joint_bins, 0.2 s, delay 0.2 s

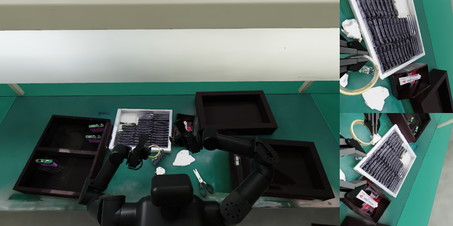R joints -89 -51 83 -125 -122 37 -50, 447 -32 317, 57 42 -71, 58 -81 -1, 52. L joints -21 37 -16 -127 108 76 69, 414 139 205, 59 -25 -77, -39 -92 0, 9. Camera -94 1 1337, 57 0 -82, -1 -100 0

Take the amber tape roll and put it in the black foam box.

128 128 128 128 128 128 128 125 97 114 109 148 140 132 132 0
